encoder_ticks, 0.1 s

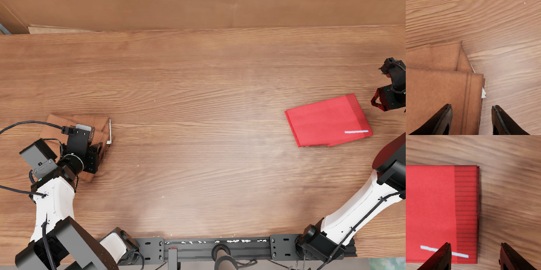R joints -36 129 117 -71 -12 -48, 405 -501 116, 24 7 -97, 24 -97 -1, 36. L joints 37 78 34 -14 35 43, 297 351 90, 69 -20 -69, -28 -96 0, 33. Camera 35 36 906, 33 0 -94, -2 -100 0
1637,3511,3381,1235,1907,1499,36,2469,2937,2438,1886,2447,2539,33

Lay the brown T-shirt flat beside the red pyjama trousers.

1637,3511,3381,1235,1907,1499,36,2467,2937,2429,1890,2458,2543,34
